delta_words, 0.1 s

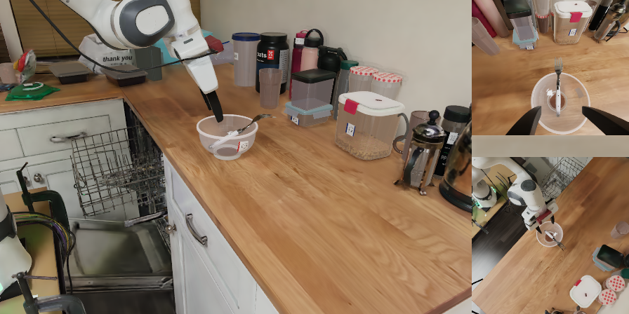R -48 304 840, 35 93 10, 29 0 -96, 82. Camera 430, 0 46 89, 100 -1 0

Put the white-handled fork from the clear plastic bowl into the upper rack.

R right 6 up 3 away 2 cw 1 tipright 1
